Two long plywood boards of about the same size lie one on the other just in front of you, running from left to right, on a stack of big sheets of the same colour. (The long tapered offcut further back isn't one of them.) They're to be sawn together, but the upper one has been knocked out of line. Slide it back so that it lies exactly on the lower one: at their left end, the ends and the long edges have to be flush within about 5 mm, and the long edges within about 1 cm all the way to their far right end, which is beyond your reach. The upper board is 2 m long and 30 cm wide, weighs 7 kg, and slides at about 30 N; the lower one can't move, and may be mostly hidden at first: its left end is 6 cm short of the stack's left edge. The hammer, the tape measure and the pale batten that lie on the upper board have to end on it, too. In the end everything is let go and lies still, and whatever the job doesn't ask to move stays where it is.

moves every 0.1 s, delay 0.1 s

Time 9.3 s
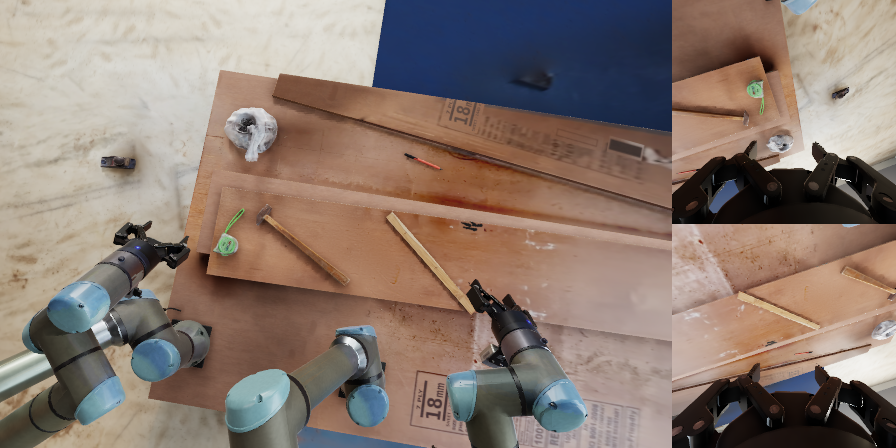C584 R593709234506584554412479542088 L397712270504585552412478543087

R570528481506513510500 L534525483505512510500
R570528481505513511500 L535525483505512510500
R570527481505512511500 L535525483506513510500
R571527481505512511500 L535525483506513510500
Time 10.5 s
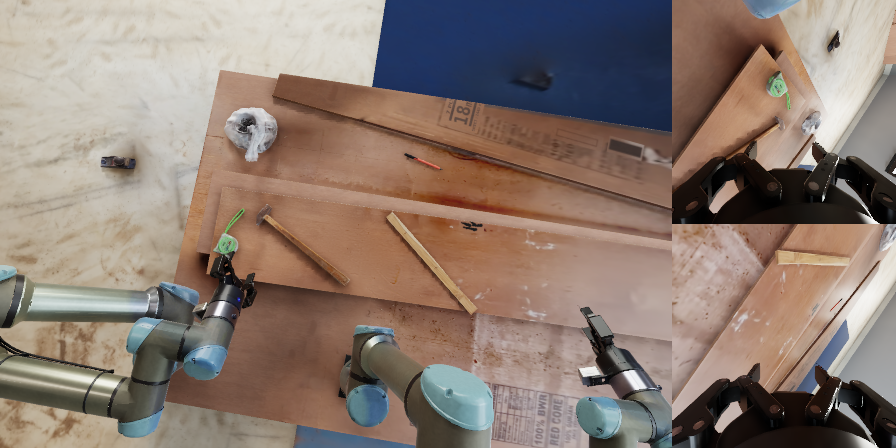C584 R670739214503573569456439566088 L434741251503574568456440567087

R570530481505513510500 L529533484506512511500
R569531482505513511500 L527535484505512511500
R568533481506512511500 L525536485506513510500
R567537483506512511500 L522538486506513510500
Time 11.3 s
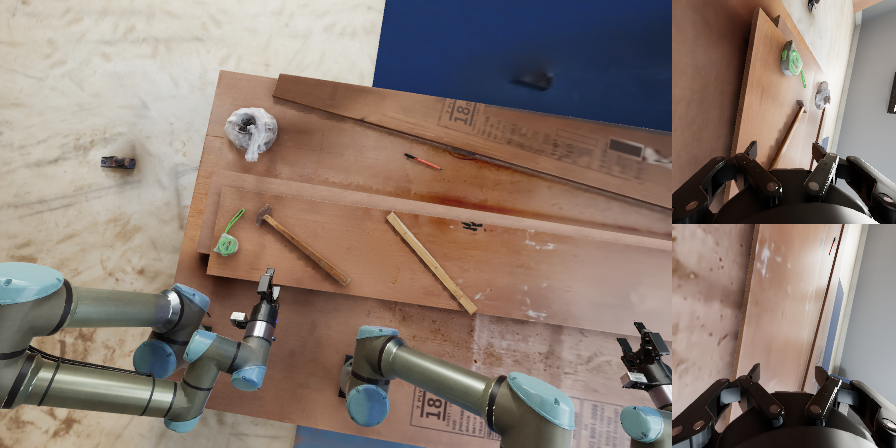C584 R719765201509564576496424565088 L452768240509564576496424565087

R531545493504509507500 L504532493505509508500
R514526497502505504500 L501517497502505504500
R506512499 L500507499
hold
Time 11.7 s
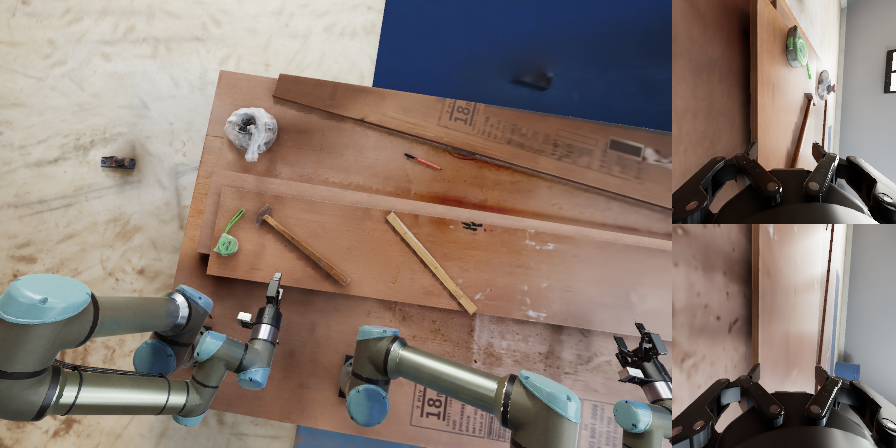C584 R729778199511562578509421561088 L453778238511562578509421561087

hold
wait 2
R500505499 L500504501
R500510499 L500508502
R500517500 L500515503
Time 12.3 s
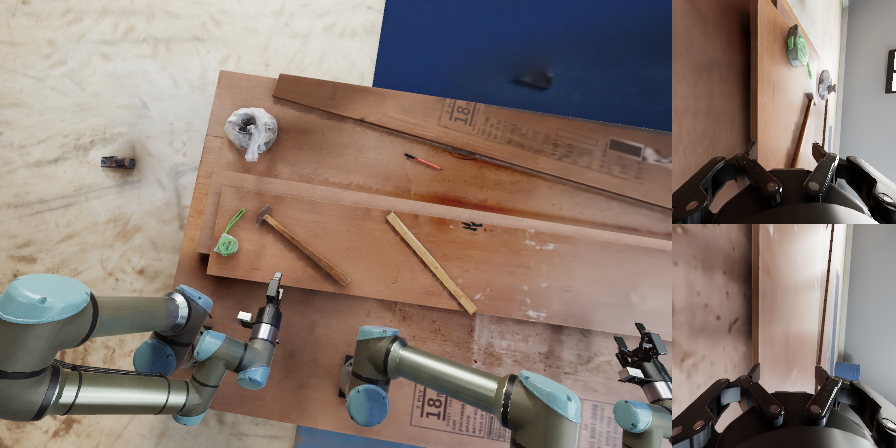C584 R729779199512562578509421561088 L453779238511562578509422562087

R500521502 L500519503
R500521503 L500520503
R499519503 L500517503
R499514504 L500512504
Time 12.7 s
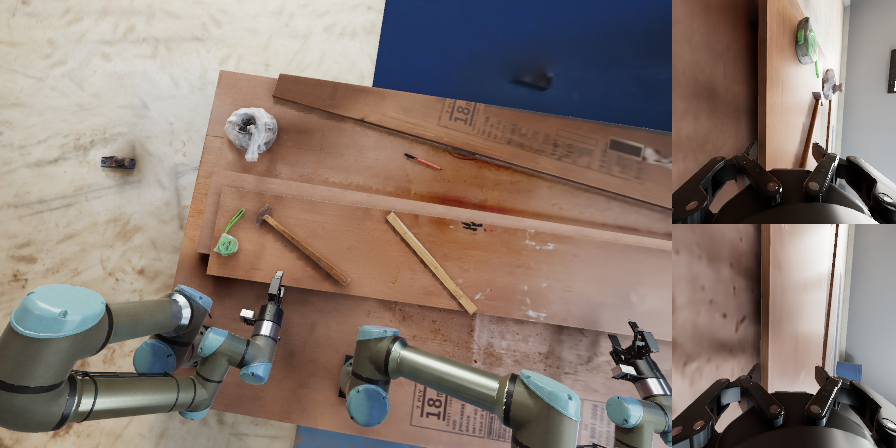C584 R730785199512562578509421561088 L454785239511562578509422562087

R500511506 L500509505
R500506508 L501505506
R500504508 L501503506
R501501506 L501501506
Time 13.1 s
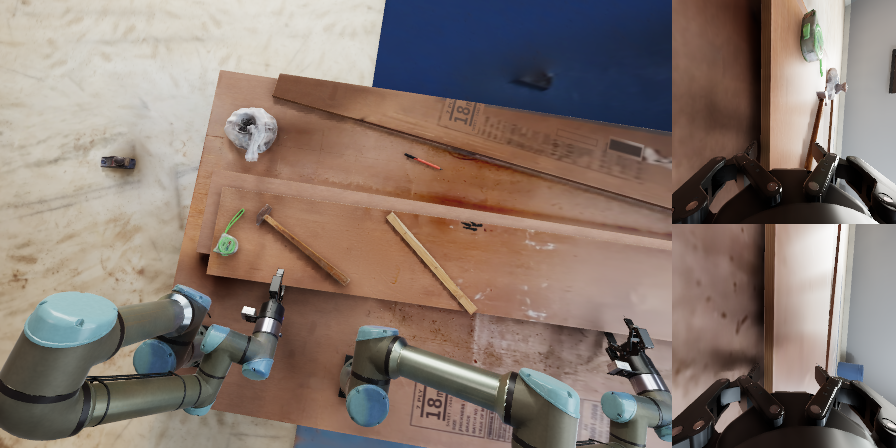C584 R730789201511562578509421561088 L454788241511562578509422562087

R501501505 L500501505
R501500504 L500500503
R500500503 L500499502
R500500502
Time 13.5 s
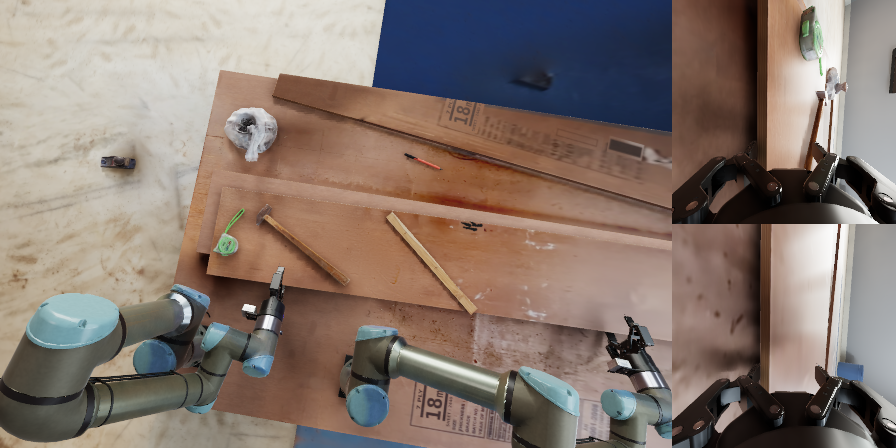C584 R730789202511562578509421561088 L454788242511562578509422561087

R500499502 L501498501
R500499502 L501498501
R500498502 L501498501
R500498502
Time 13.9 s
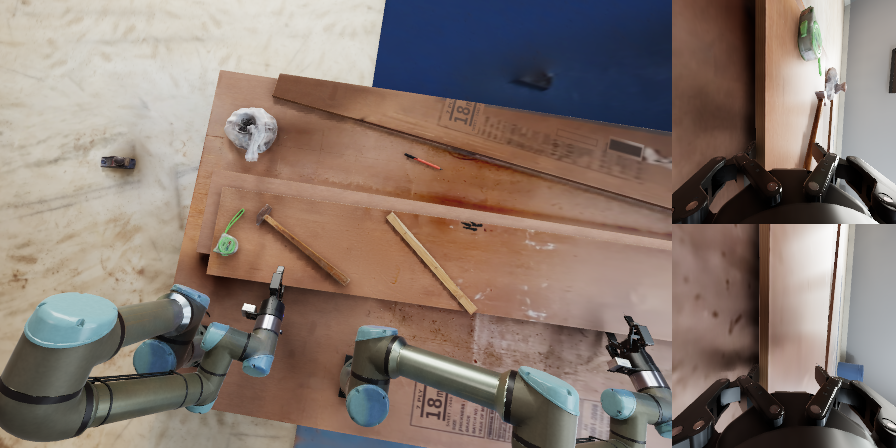C584 R730789203511562578509421561088 L454788243511562578509422561087

R500497502 L501498501
R500497502 L501498501
R500497503 L501498502
R500500500 L500500500
L500500500
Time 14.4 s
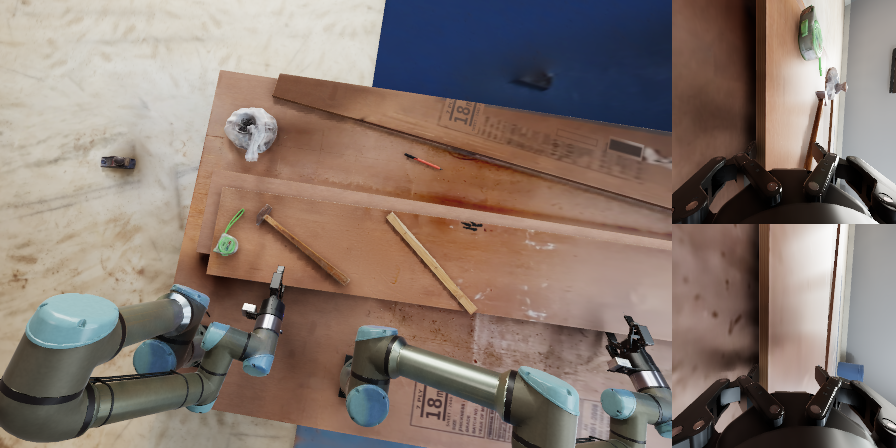C584 R730789203511562578509421561088 L454788243511562577509422562087

L501502499
L499505496
L500505497
L500503498
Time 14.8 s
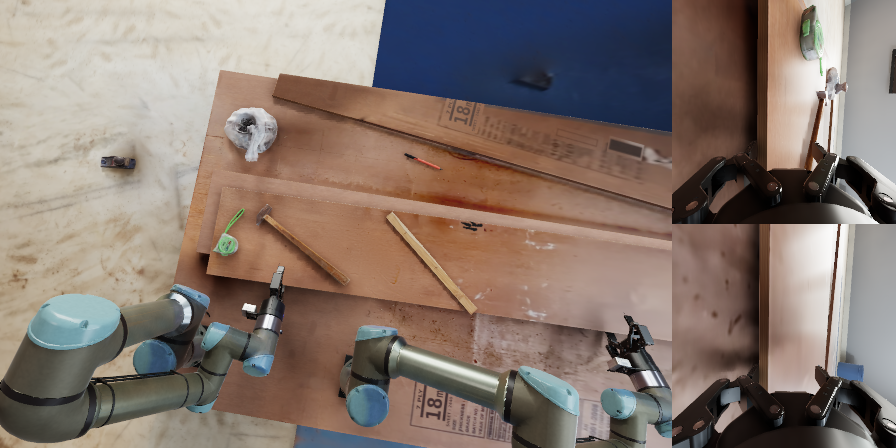C584 R730789203511562578509421561088 L454789242511562578509422561087

hold
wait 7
L500499500
L500497500
L500497501
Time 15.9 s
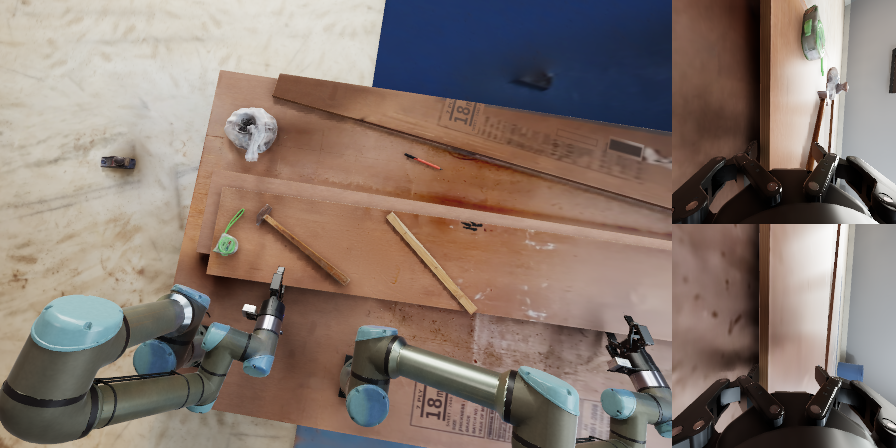C584 R730789203511562578509421561088 L454789242511562578509422561087

L500497502
L500499502
R499499501 L500499501
L499500501
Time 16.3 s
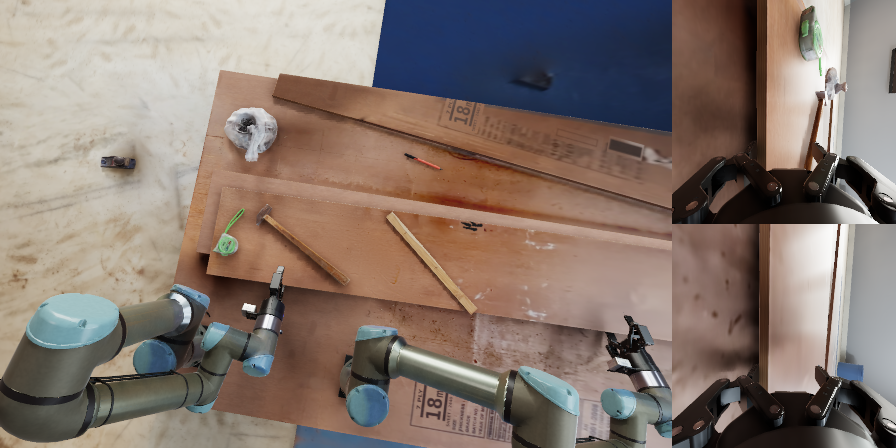C584 R730789203511562578509421561088 L454788243511562578509422561087

R499499501 L499500502
R498499502 L499500502
R498499502 L498500502
R498499502 L498501501
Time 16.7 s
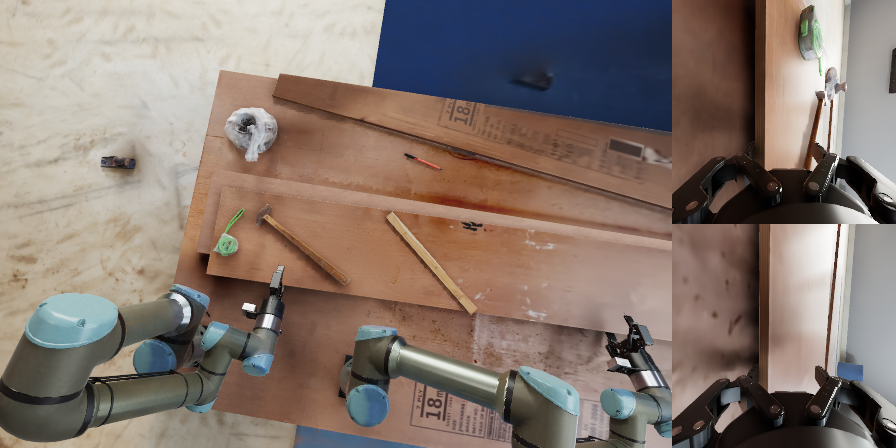C584 R730789203511562578509421561088 L454788243511562578509422561087

R498498503 L498501502
R498498503 L498500502
R498498503 L498500502
R498498504 L497500503
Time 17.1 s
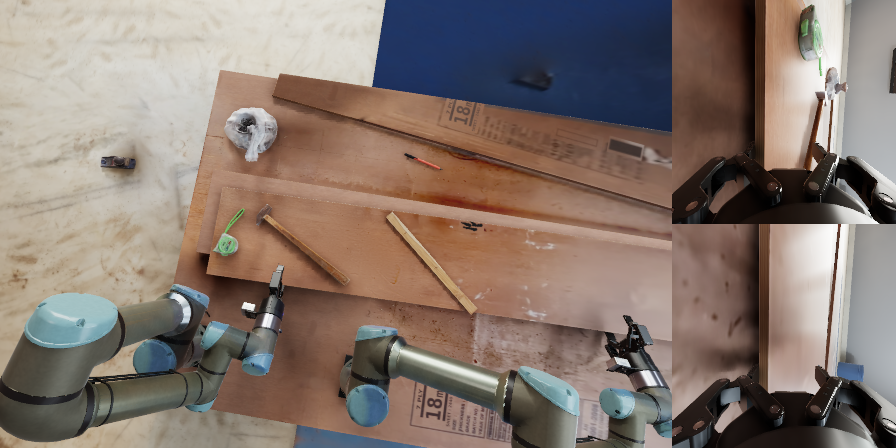C584 R729789203512562578509421561088 L454788243511562577509422562087

R500500500 L500500500
L500500500
R502501497 L502502499
R503501497 L504499495
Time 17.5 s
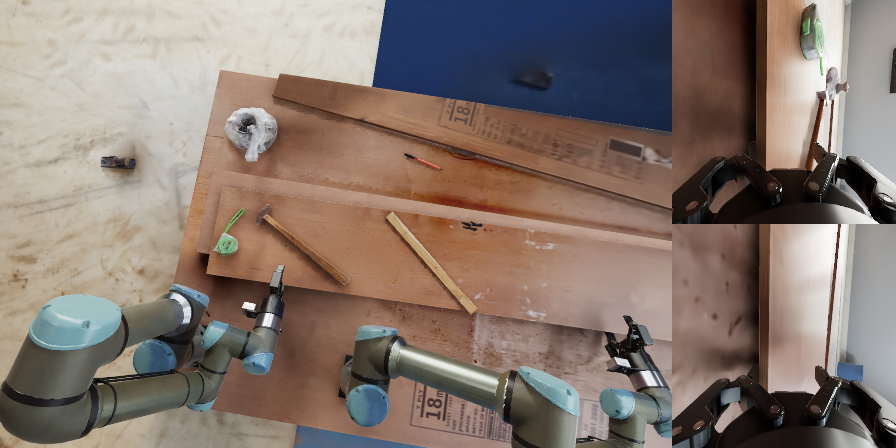C584 R729789203511562578509421561088 L454789244511562578509422561087

R503502498 L504501496
R500503500 L503501497
R500503500
R500503500
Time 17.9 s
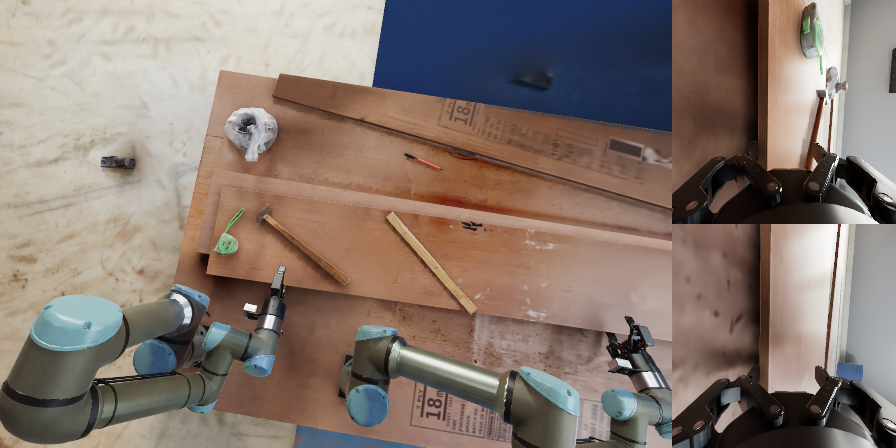C584 R730788202512562578508421561088 L455789242511562578509422561087

R499503500
R499502500
hold
hold
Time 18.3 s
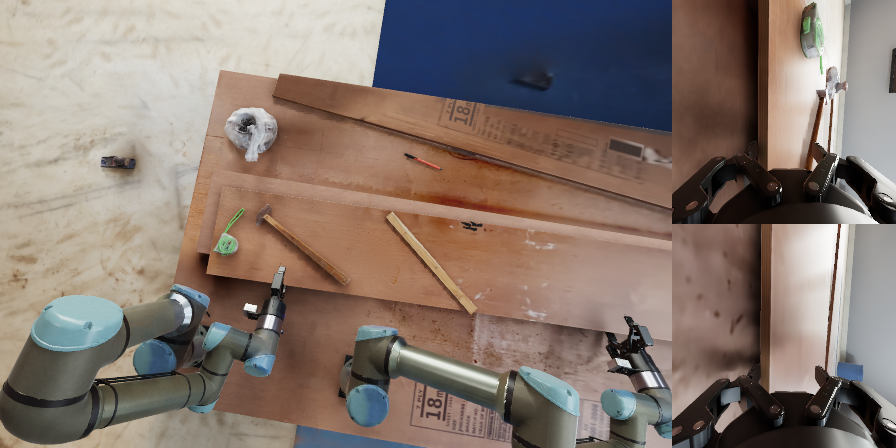C584 R730789202511562578509421561088 L455789242511562578509422561087

hold
L500500496496500501500
L500501493492500501500
L502500492486500502500
L504499494483500502500
L505499498480500502500
